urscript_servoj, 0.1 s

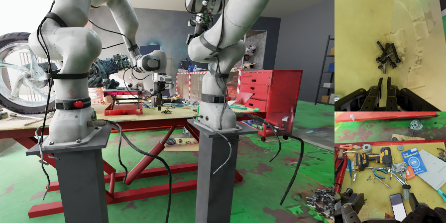R joints -6 -62 -5 -160 0 124 -9, 349 -352 384, 46 1 -89, -1 -100 -2, 90. L joints -22 23 -26 -133 24 151 37, 324 -98 25, 1 1 -100, -96 27 -1, 12. Camera -685 87 233, 95 -22 -22, -23 -97 0
servoj([-0.0972, -1.0879, -0.0863, -2.7971, 0.0079, 2.1683, -0.1497]) # right
rq_move(0) # right
servoj([-0.3894, 0.3988, -0.4619, -2.3253, 0.4264, 2.6435, 0.6405]) # left
rq_move(220) # left

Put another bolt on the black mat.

servoj([-0.4056, 0.4506, -0.4424, -2.3008, 0.4437, 2.6665, 0.6233]) # left
rq_move(219) # left
